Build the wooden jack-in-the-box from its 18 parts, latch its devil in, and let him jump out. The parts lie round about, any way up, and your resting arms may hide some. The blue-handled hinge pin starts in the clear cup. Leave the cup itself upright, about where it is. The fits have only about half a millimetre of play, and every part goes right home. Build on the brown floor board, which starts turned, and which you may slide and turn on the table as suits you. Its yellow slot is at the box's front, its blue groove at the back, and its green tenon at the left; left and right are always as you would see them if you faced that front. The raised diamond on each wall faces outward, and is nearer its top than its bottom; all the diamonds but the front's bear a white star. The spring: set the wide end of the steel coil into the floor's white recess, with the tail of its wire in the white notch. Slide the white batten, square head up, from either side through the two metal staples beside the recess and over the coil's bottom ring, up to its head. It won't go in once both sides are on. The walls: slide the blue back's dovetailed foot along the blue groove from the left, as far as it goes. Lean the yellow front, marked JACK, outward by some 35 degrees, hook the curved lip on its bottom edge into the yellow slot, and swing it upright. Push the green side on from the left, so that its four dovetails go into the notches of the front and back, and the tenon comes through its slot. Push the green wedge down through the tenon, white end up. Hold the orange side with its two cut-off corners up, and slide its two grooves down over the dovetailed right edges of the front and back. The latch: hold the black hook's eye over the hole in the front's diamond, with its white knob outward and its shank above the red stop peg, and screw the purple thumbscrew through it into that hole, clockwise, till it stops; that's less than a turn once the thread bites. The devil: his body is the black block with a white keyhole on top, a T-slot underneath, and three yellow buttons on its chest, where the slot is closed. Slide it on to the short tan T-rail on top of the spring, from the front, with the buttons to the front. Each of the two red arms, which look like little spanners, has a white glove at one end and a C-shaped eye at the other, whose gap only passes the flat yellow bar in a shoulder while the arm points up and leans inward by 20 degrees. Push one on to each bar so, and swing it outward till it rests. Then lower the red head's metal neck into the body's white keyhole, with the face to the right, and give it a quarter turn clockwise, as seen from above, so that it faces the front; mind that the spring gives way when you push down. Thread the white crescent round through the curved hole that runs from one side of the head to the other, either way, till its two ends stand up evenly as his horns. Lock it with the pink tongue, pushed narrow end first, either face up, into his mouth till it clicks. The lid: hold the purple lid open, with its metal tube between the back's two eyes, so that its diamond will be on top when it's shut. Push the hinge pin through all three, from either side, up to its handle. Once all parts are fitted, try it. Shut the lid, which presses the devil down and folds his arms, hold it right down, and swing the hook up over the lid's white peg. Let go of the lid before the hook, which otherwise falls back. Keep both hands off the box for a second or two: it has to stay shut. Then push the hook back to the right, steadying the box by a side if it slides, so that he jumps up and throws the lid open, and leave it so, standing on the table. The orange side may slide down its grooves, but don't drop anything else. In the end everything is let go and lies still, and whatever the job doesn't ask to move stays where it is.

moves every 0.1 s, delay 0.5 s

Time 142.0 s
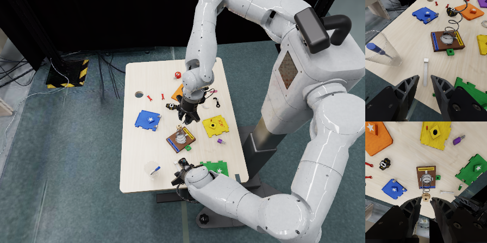C560 R496725377479597486555500416025e526625454 L495755333472583548586500550029e559648265

L497511507
L495511508
L496512510
L496509506
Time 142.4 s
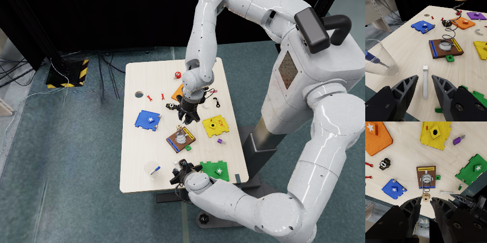C560 R496725377479597486555500416025e526625454 L492758338468573560588500547031e559653267

L497507504
L497506504
L498506504
L498505503
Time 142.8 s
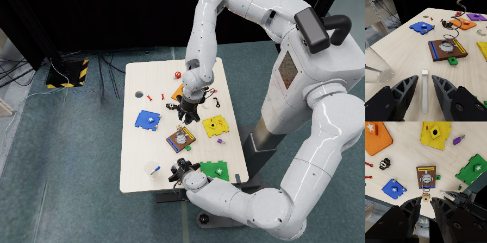C560 R496725377479597486555500416025e526625454 L490762342468571562589500546031e556657271

L498504502
L499503502
L499503502
L499504503
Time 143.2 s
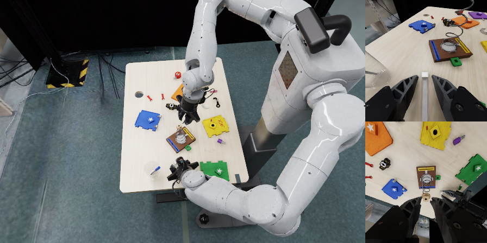C560 R496725377479597486555500416025e526625454 L489765344468571562589500546031e554659273

L499503502
L500502501501500500468
L500501499501500500468
L501501499500500500482
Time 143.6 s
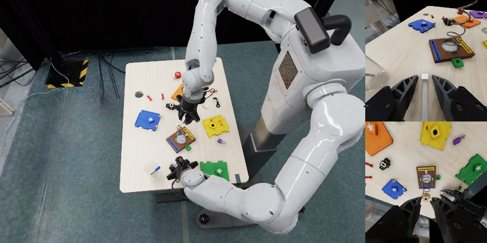C560 R496725377479597486555500416025e526625454 L488766345468571562589500546031e553660275

L500501500500500500486
L501501500500500500486
L501502499500500500486
hold
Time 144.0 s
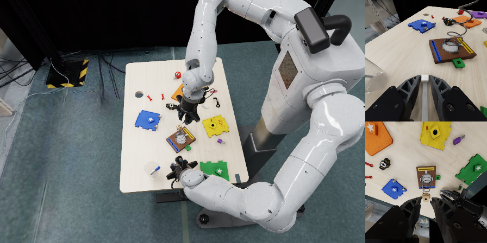C560 R496725377479597486555500416025e526625454 L488767346467571563589500546016e553661276

L501502499
L501502499
hold
hold
hold
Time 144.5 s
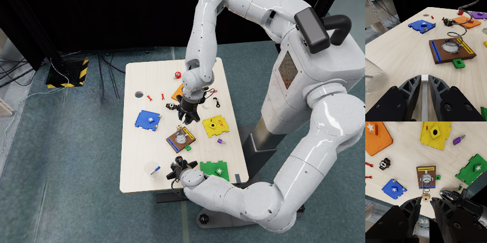C560 R496725377479597486555500416025e526625454 L488767346467570563589500546014e553661275

R501500500499497500500 L501496499
R502499500499495499500 L501491499
R505499501499490498500 L499482501500499499490
R505499500499485497500 L498476502501498499490
R506499501498483497500 L499476504503494496490
R505498501497482498500 L501481504505491492490
R506498502497482498500 L503487506506489490490
R505498502497482498500 L503491505506488489490
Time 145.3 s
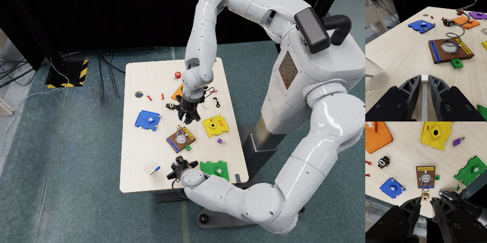C560 R496724376481597483560498420025e526625455 L488765346468571562589500546014e554660274

R505498502496483498500 L505493506506487488490
R505499502495483499500e502487501 L505493506505487488490
R505499502495482500500e501485498 L505493506506487489490
R504498503496482501500 L505493506506487489490
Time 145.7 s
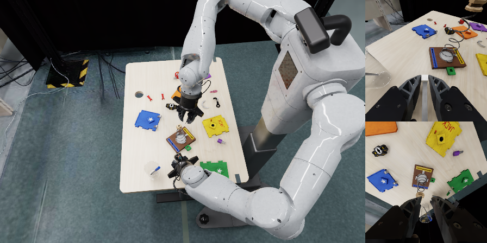C560 R499723375489596475579493439025e528624458 L489758347468571562583490555014e555656271

R505498502495483500500 L506494505505486488490
R505499501494483500500 L505493506506486488490
R504499502494483501500 L505493506506487488490
R505499502493483502500 L505494505505487488490
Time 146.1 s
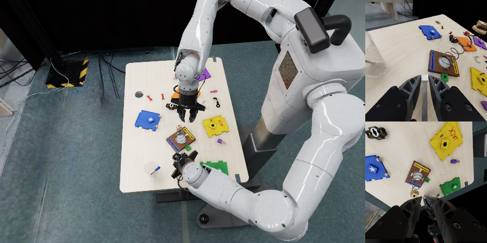C560 R501722375499594466592488463025e530622461 L491756349469572562568471568014e557656269

R505499501493483502500 L505493506506487489490
R505499502493484502500 L506493505506487489490
R505499501492484502500 L506494505505486488490
R506499501491484502500 L505493506505486489490
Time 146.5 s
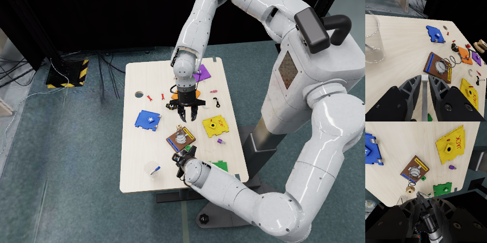C560 R504721374508591459599487490025e530620461 L493754351469573561546455577014e559657268

R505500501492485503500 L505493506506487489490
R505500501492487503500 L505494505506487488490
R505500501494490502500 L504494505505486489490
R503501502496494501500 L505493505505486489490
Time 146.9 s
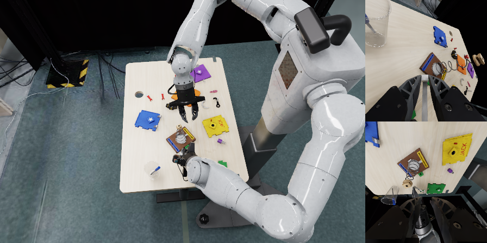C560 R506719374517586452598491517025e530619461 L495752352470574560521443580014e561658267

R502502501498497500500 L506493505505486489490
R501502501 L504493505505486489490
L505493506505487489490
L505494505505486489490
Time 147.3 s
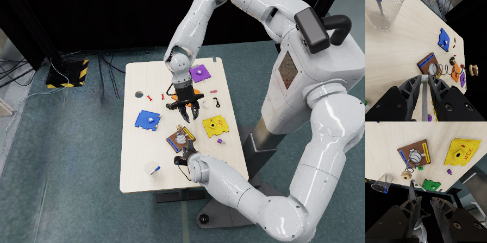C560 R508718374524580445592499538025e530621462 L498750354471575560494436577014e563658267

L505494505505486489490
L506494505505486488490
L505493505505486489490
L505493505505486489490
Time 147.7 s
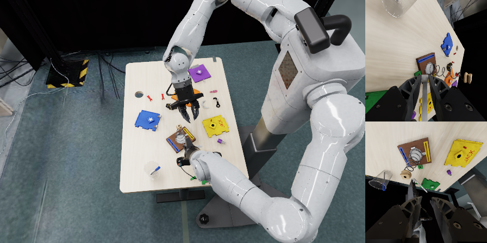C560 R508718374525579444591500542025e530622462 L500748356471575559468434568014e564659266

L505493505505486489490
L505493505505486489490
L505494505505486489490e512512500
L505494505505486489490e514515501
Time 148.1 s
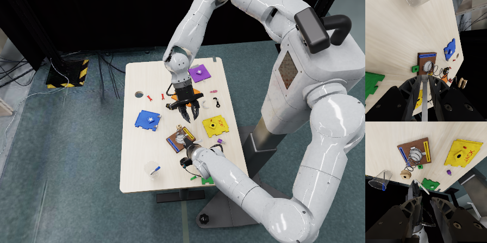C560 R508718374526579444591500542025e530622462 L502746358472576558444438554014e566660266

L506493506506485489490
L505493506505485489490
L506494505505486489490
L505493507506485489490
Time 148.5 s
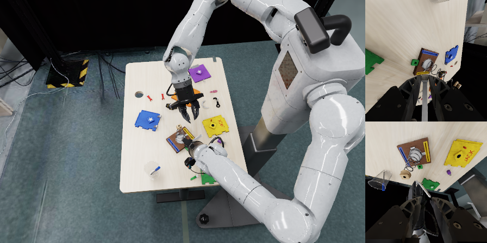C560 R508719374526579444591500542025e530622462 L504744360473577557424446537014e567661265

L505493506505485489490
L505492507506485489490
L505492507506485489490e522526516
L505493506505485489490
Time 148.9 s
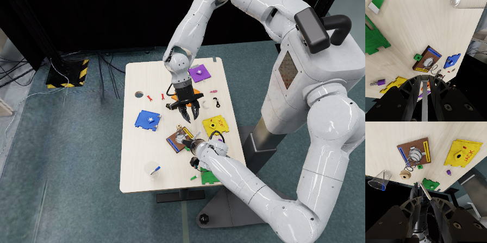C560 R508719374526579444591500542025e530622462 L507742361473578556411458516014e573668267

L504493506505485490490
L504493505505488492490e515518516
L504494504504491494490
L502495503503491494490
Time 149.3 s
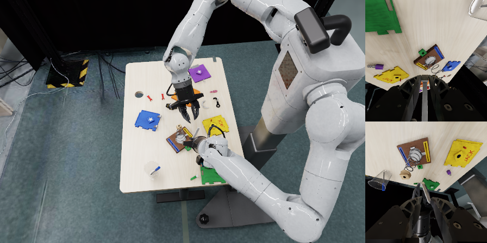C560 R508719374526579444591500542025e530622462 L509740363474579556404473493014e582679271

L502495504503491494490
L502495504503492494490e512515518
L502496503502493495490e512515519
L501496503502494496490
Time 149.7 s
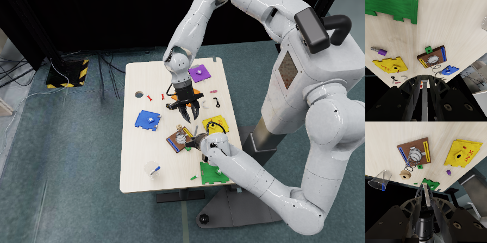C560 R508719374526579444591500542025e530622462 L511739365475579555404488474014e588686278

L500497501502497498490
L500497501e504503504
hold
hold
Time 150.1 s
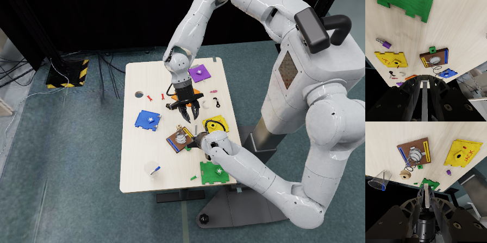C560 R508719374526579444591500542025e530622462 L512738366475580555407497462014e592691282

hold
hold
hold
hold
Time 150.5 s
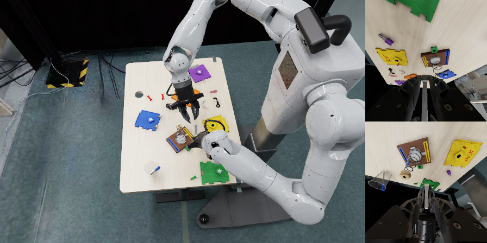C560 R508719374526579444591500542025e530622462 L512737366475580555409500459015e594693285

hold
hold
hold
hold
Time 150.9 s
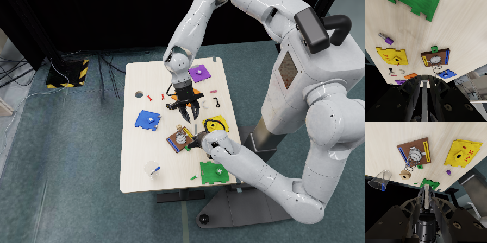C560 R508719374526579444591500542025e530622461 L512737366475579555409500459015e594693286

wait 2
R502504497501501500500
R503509494
R506512492502500500500
R505512492
R504510492
R503507495
R502506496
R501505496
R500505497
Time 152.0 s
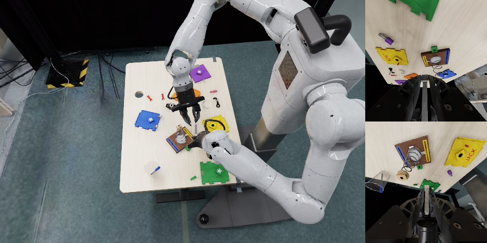C560 R510722372525580446591499541025e529623460 L512737366475579555409500459015e594693286

R500504497
R500503497
R500503497
R500503497
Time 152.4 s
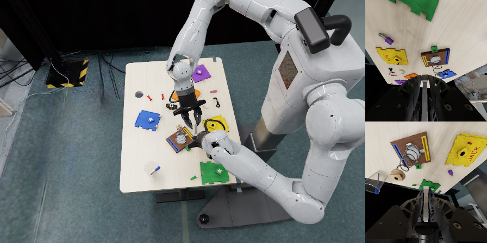C560 R511725370525580446591499541025e528624458 L512737366475579555409500459015e594693286

R500502497
R499501498500500501475
R498500499500500501475
R499499499500500501488
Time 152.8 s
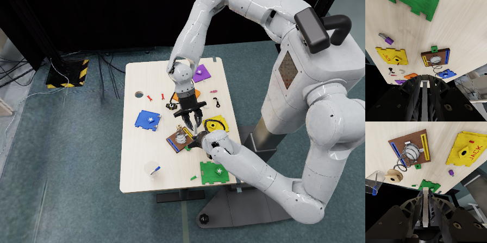C560 R512727369526580446591499541025e527625457 L512737366475579555409500459015e594693286

R500500499500500501492
R500500500500500500492
R500499500500500500492
hold
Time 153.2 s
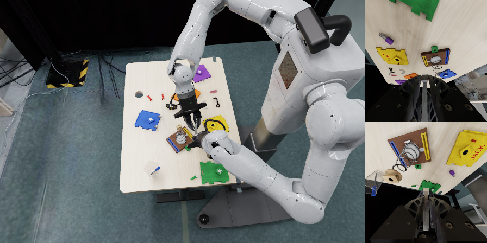C560 R512728368525580446591499541011e527626456 L512737366475579556409500459015e594693286

hold
hold
hold
L499500499500500501514
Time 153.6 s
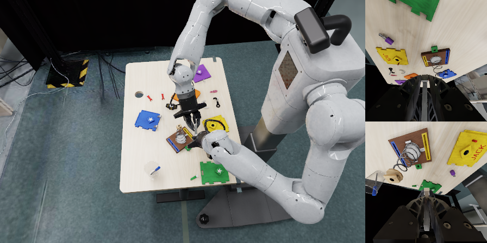C560 R512728368525580446591500541009e527626456 L512737366475579555409500459015e594693286

L499500499500500501510
L500501499499500500508
L502502500
L502501501
L502501501
L502501501
L502501501
L502501500
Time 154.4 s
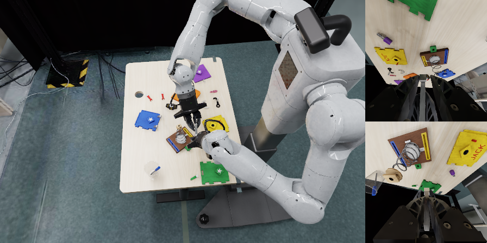C560 R512727368525580446591500541009e527626456 L512736366474579555409499458024e594693286

hold
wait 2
L502498498
L503495496
L504488492
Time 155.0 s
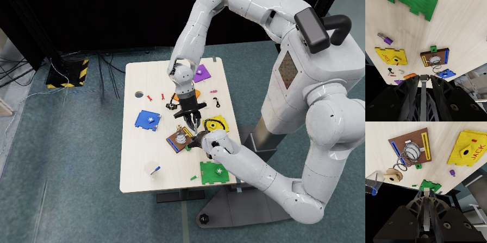C560 R512727368525580446591500541009e527626456 L512737366474580555409499459024e594693285

L505483488e511502502
L504482488499502502506e512502503
L504483490500503503506
L503489493499508507500
L502494495497511509500
L503498497496513510500e506501501
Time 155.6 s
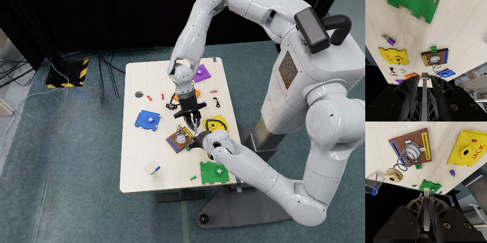C560 R512727368525580446591500541009e527626456 L513733364475580555409499459024e594692284

L502499499496515511500e507502503
L503499501498514511500
L502500499497514511500
L502501498496515511500
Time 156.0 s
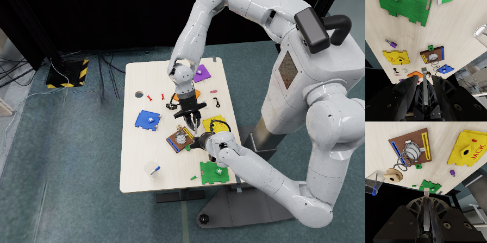C560 R512727368525580446591500541009e527626456 L514728360474579556406492467029e597691283

L502500499496515511500
L501500498496514512500
L501500499496514512500
L502500499496514512500
